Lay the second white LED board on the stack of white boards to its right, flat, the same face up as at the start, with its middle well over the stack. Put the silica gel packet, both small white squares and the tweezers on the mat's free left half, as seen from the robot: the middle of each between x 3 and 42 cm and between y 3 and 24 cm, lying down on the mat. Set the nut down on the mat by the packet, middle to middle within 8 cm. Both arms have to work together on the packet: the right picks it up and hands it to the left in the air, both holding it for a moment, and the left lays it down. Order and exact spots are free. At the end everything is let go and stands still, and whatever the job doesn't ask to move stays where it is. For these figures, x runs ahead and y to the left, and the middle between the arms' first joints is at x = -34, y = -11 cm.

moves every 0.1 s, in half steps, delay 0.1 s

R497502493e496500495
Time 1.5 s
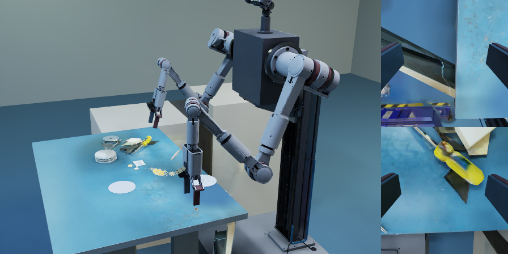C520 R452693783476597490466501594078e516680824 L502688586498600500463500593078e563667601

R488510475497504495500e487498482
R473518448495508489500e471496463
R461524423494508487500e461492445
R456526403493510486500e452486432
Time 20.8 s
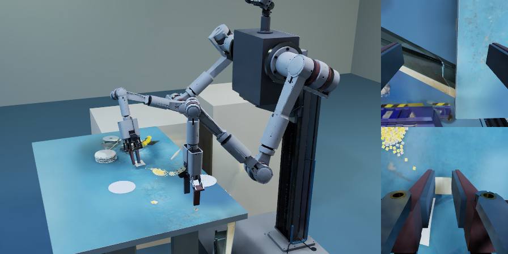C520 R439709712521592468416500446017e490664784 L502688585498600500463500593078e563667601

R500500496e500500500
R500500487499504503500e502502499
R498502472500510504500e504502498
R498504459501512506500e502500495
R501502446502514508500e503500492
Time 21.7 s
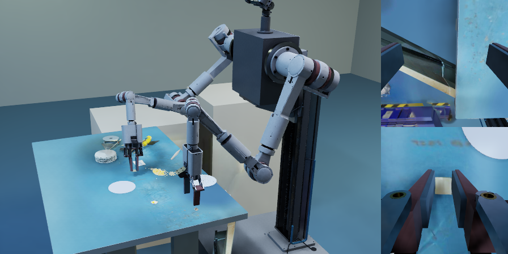C520 R439710695507593464407493464017e491664782 L502688585498600500463500593078e563667601

R533498407490522507500e505502491
R544500406489522505500e505502491
R553500406485520501500e503500492
R564500406484518499500e503500492
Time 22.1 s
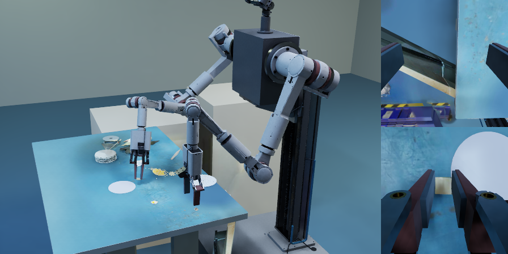C520 R447710671494589455402486485017e492665780 L502688585498600500463500593078e563667601

R570502414485516496500e502500490
R577502419484514494500e503500492
R578504430485514492500e502500495
R575504438484512490500e502500495
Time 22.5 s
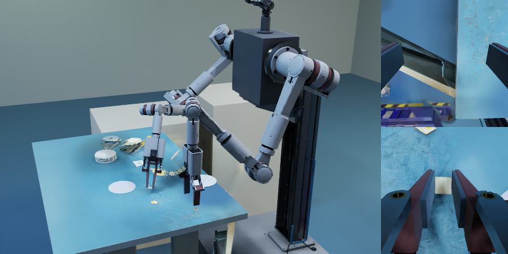C520 R462710653491583445401489501017e492665778 L502688585498600500463500593078e563667601

R571506449487508491500e502500495
R563506461491506491500e500498496
R554504470491504491500e500498496
R539504479495504494500e501500497
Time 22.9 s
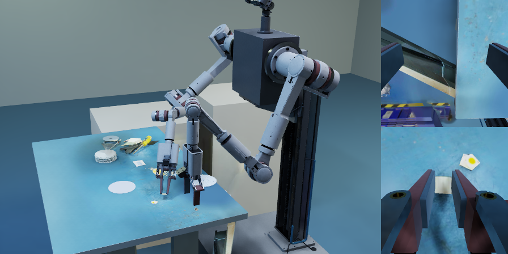C520 R476710642493578438400497508017e492665777 L502688585498600500463500593078e563667601

R522504490e501500497
R509500496e500500500
hold
hold
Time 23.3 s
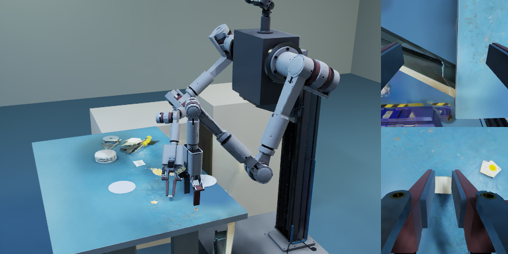C520 R481711639494577437400500510017e493664777 L502688585498600500463500593078e563667601

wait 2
R500508500
R500516500
R500518500
R500514500e524516500
R500510500e527516501
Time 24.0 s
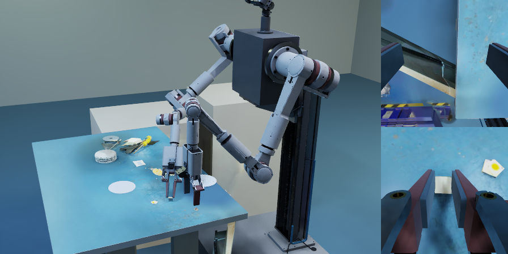C520 R481713639494577436400499509017e493665777 L502688585498600500463500593078e563667601

R504506500
R502504499
R500502500497500499514
R500500500497500499510
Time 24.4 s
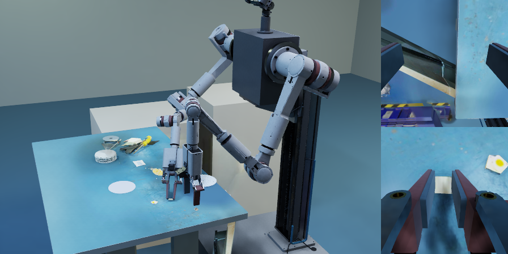C520 R481714639494577436400500509019e496667776 L502688585498600500463500593078e563667601

R502502499500500500506
hold
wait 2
R501494502
R500486500
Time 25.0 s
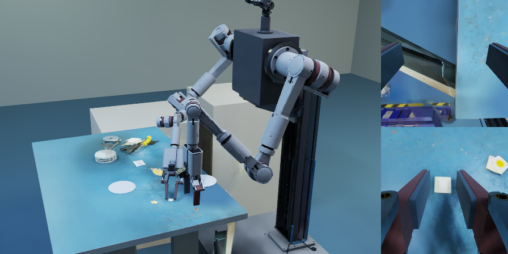C520 R481714639494576436400500509027e497667777 L502688585498600500463500593078e563667601

R499478498500500500521
R498472496500500500521
R498474496500500500514
R501486497
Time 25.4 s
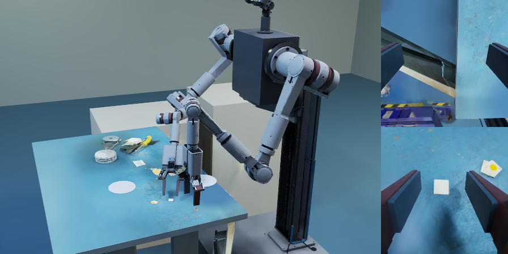C520 R481710639494577436400500509046e496666776 L502688585498600500463500593078e563667601

R501496497
hold
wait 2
R500500504e503502501
R500500518504500503500e509508505
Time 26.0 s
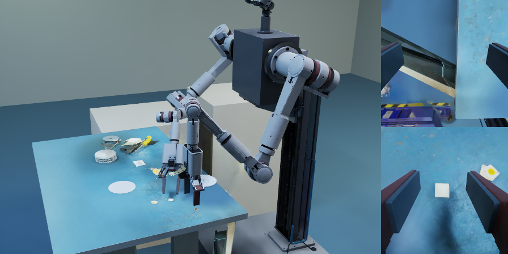C520 R481709639494577436400500509047e496666776 L502688585498600500463500593078e563667601

R497498537508498503500e517514508
R497498555512498503500e524520513
R491498575515500504500e531524519
R485498594518502505500e540530523
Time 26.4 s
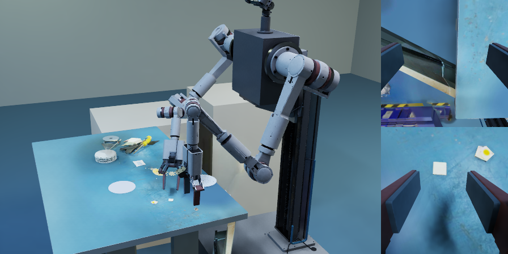C520 R481708649493581442400497508047e500669778 L502688585498600500463500593078e563667601

R479500614521504503500e545530525
R477502633523506502500e549532528
R474506652527510501500e549530530
R478506668529514495500e552528531
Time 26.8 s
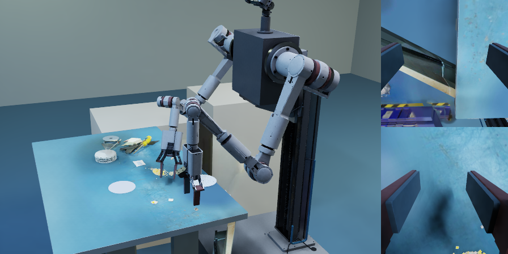C520 R476709672489589456401492509047e508675782 L502688585498600500463500593078e563667601

R487506674528518493500e552526531
R498508678529520491500e553524532
R512508674527520487500e549520530
R522504662524520486500e545518530
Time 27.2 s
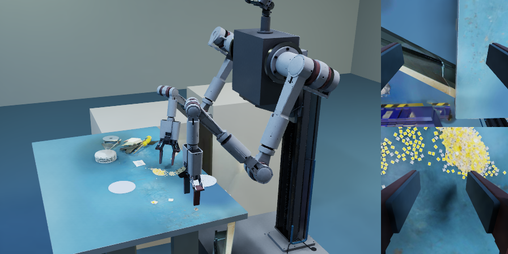C520 R473710710489597479402493519047e519680789 L502688585498600500463500593078e563667601

R529502641521518488500e539514526
R530500614516516488500e532510520
R529500584513512490500e522506514
R518500547508506494500e512504507
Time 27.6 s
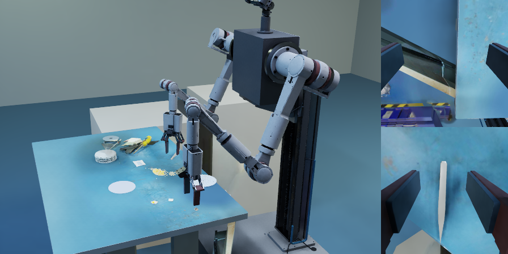C520 R480710743499600498406499533047e527683794 L502688585498600500463500593078e563667601

R506500517e505502502
hold
hold
hold
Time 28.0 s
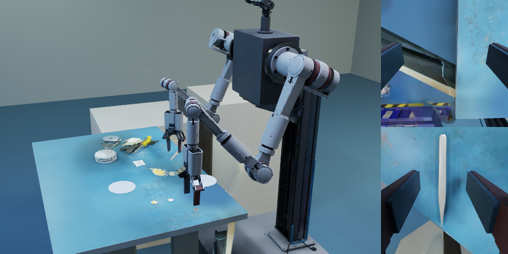C520 R481710748500600500406500534047e529684795 L502688585498600500463500593078e563667601

hold
R503508507500500500481
R508516516500500500481
R509516518500502500487
R508516516
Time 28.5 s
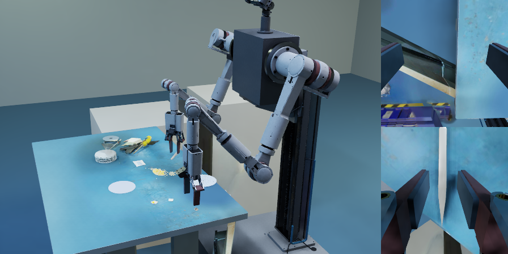C520 R482712749500600501406500535029e530684797 L502688585498600500463500593078e563667601

R505510511
R503508505
R501512502
R500512500
